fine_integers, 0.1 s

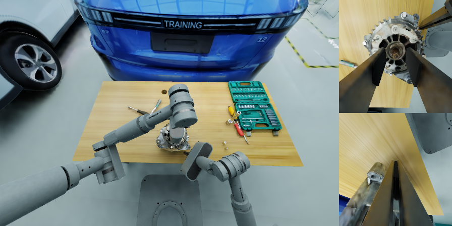R 389 -89 55, 27 17 -95, -81 57 -13, 0. L 479 -24 170, 0 -1 -100, -100 0 0, 36. Base. Head 0 63. Camera 305 0 710, 45 1 -89, 1 -100 0
38912,-8871,5504,-13237,24870,346,0,47875,-2377,17013,22154,-22145,74,3591,0,0,0,4,10994

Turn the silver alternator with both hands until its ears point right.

39028,-8951,5281,-13214,24821,302,0,48007,-2195,16510,22185,-22200,91,3574,-10,-12,0,3,10986
